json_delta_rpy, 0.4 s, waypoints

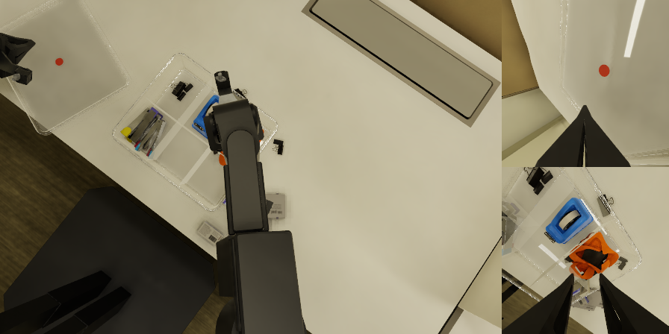R 537 -110 108, 3 8 -100, 77 -64 -3, 37. L 431 412 53, 70 1 -71, -71 0 -70, 0. Camera 432 -232 832, 10 7 -99, 60 -80 0

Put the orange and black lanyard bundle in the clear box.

{"right": {"position": {"x": -14.8, "y": 47.8, "z": 19.9}, "rotation": {"roll": -2.5, "pitch": -1.3, "yaw": 18.9}, "grip": 0.30}, "left": {"position": {"x": -0.1, "y": -0.1, "z": -0.1}, "rotation": {"roll": -0.1, "pitch": 0.0, "yaw": 0.1}}}
